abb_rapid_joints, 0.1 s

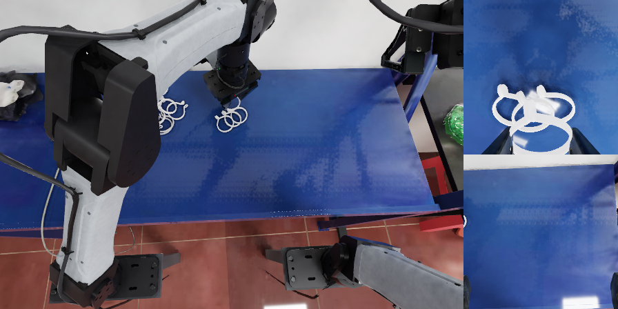R joints -13 77 97 -84 -6 -10, 271 -277 304, 45 0 -89, -2 -100 -1, 98. L joints -35 132 116 -74 1 -66, 365 -30 66, -1 -1 -100, 52 -86 1, 41. Camera 51 -1 556, 34 -5 -94, -4 -100 3
T_ROB_R: MoveAbsJ [-13.2,76.6,97.3,-84.4,-5.8,-10.5], vmax, fine, tool0;
T_ROB_R: g_MoveTo 98.2;
T_ROB_L: MoveAbsJ [-35.0,132.0,115.9,-73.9,0.8,-66.2], vmax, fine, tool0;
T_ROB_L: g_MoveTo 41.0;

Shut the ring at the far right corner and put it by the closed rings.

T_ROB_L: MoveAbsJ [-36.8,133.4,116.9,-73.7,0.3,-59.3], vmax, fine, tool0;
T_ROB_L: g_MoveTo 0.0;
